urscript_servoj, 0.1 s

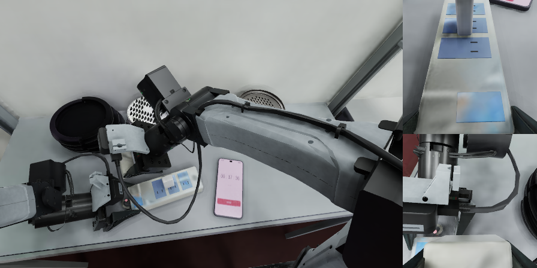R joints 38 102 74 -32 -40 -59, 265 114 143, -9 74 -67, 96 24 14, 53. L joints 12 94 27 -20 60 86, 221 126 25, 19 -85 -49, -97 -23 2, 67. Camera 59 1 561, 53 -12 -84, -12 -99 6
servoj([0.6596, 1.7773, 1.2910, -0.5587, -0.6950, -1.0227]) # right
rq_move(117) # right
servoj([0.2016, 1.6463, 0.4682, -0.3467, 1.0539, 1.4972]) # left
rq_move(82) # left

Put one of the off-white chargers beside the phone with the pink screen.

servoj([0.6651, 1.8280, 1.2571, -0.5578, -0.6622, -1.0243]) # right
rq_move(222) # right
servoj([0.2013, 1.6729, 0.4316, -0.3545, 0.9634, 1.4943]) # left
rq_move(187) # left
